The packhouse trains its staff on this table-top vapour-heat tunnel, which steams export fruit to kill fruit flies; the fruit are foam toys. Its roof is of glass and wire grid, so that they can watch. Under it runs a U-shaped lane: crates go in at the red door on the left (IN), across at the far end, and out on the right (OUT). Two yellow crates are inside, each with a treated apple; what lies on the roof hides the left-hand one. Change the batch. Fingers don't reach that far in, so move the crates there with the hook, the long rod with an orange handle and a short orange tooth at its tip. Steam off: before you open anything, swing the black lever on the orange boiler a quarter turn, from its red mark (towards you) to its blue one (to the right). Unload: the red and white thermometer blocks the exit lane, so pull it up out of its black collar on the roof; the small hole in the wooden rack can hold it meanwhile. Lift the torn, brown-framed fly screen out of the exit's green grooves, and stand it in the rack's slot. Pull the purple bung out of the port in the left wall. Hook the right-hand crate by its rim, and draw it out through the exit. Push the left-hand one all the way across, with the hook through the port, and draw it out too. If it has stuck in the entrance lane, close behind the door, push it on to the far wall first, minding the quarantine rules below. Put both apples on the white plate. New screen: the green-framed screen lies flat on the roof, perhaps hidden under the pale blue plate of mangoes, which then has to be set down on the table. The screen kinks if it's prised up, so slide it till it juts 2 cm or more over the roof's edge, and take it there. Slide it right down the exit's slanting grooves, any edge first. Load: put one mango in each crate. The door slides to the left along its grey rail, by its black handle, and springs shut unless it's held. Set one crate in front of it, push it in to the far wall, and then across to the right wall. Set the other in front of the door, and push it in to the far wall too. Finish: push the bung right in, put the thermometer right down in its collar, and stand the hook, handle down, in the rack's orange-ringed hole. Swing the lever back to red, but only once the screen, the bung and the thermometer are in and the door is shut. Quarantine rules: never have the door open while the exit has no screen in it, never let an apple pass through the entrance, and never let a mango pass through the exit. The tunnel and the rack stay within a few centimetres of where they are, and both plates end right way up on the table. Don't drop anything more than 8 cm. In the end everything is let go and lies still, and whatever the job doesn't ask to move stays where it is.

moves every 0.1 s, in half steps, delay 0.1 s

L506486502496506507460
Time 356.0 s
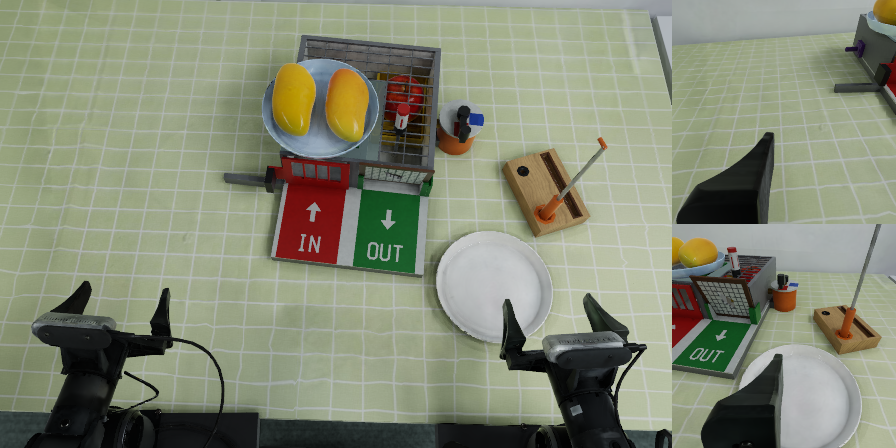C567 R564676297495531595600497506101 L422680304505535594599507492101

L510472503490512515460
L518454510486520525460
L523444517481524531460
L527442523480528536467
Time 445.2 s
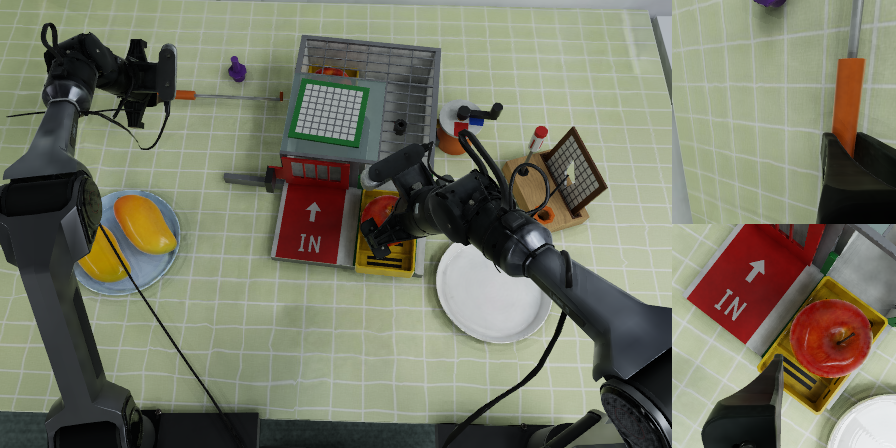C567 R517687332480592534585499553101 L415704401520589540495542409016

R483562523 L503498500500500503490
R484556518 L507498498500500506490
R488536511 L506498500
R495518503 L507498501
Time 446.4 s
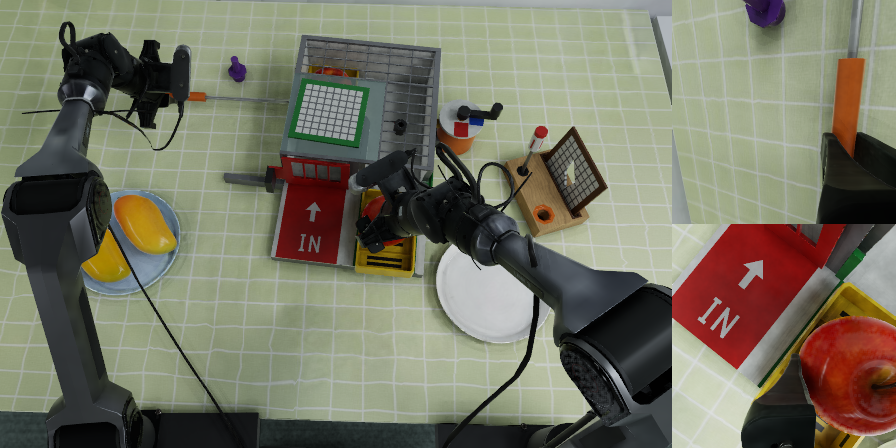C567 R514697336479591534584499554076 L421705401519590539493541409016

R501502498500500500492 L523496507
L523496507
L523498507502504501490
L515500505
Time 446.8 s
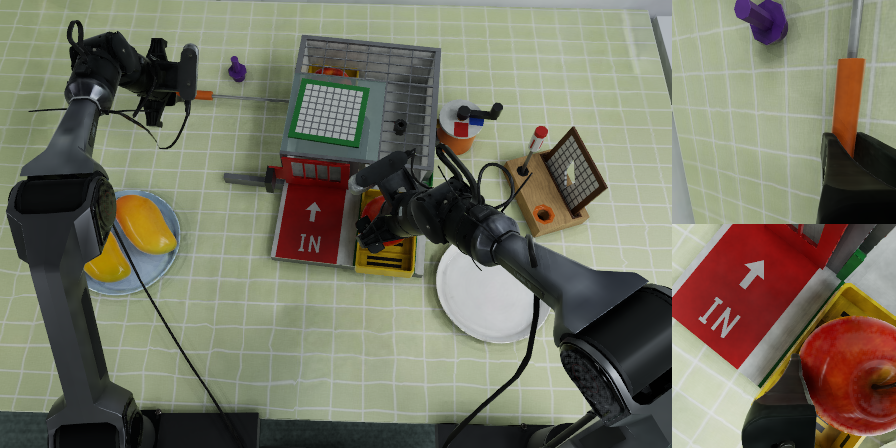C567 R514697336479591535584499554076 L424704402519590539492541409016

L509500502
L506502500
L506502500
L506502500
L506502500
L506502500
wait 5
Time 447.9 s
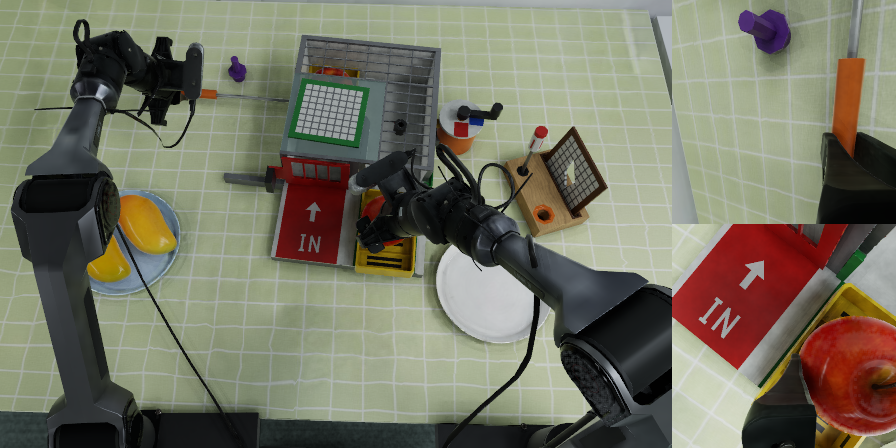C567 R513697336478591535584499554076 L425704403519590539491542409016

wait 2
R501470498
R503440500
R502442501
R515426510505506504490
R532416515509510505490
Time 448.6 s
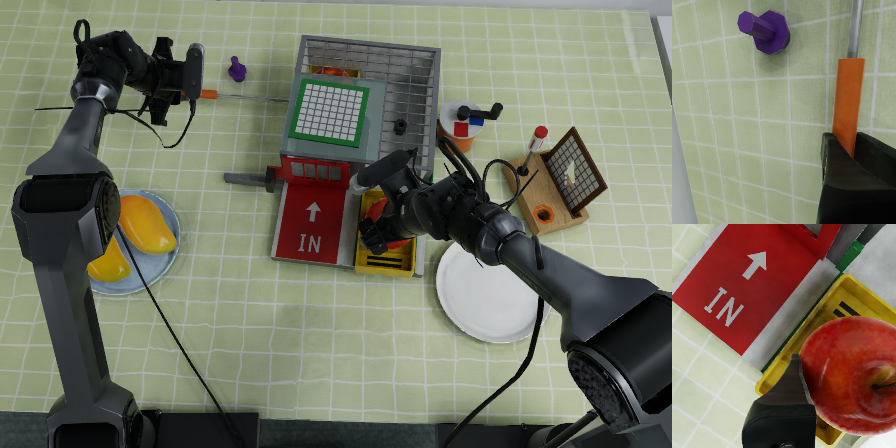C567 R515692334481593531584499554076 L425704402519590539491541409016

R536418513507510504490
R550442509507514504490 L514500502500502500490
R564468505507518504490 L530500502
R578486498507520504490 L543500502500504500490
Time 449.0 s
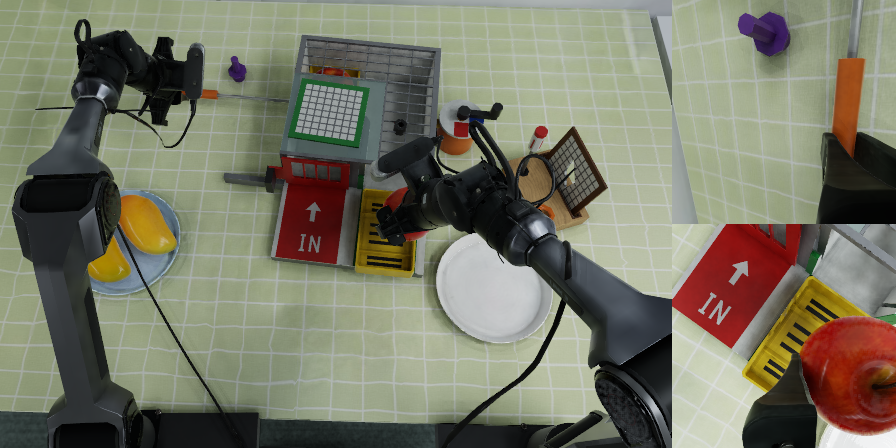C567 R524685334483593533588499548075 L426704403519590539491541409016

R560490501507516504490 L538500501
R557490498509516505490 L538500501500504500490
R562490495509520505490 L541498501
R572492490509522505490 L546498502500502500490
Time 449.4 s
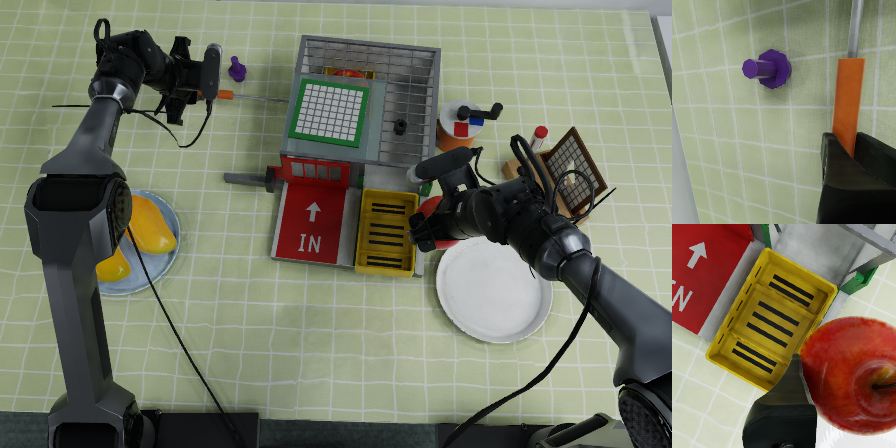C567 R536688330487593534592499539075 L434704403520590539488541410016

R556490496510518503490 L538498501
R553494493510518503490 L538498498
R559498487510520503490 L542498497501500498490
R565502482509522502490 L545498497
